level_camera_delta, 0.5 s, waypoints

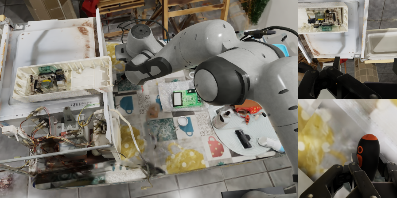R -50 879 614, -12 97 21, 77 23 -60, 37. L -416 322 251, -3 87 49, -100 2 -9, 89. Camera 904, 4 89 45, 100 -4 0

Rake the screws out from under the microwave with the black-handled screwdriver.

R483495476492496508463 L500500500500500500501
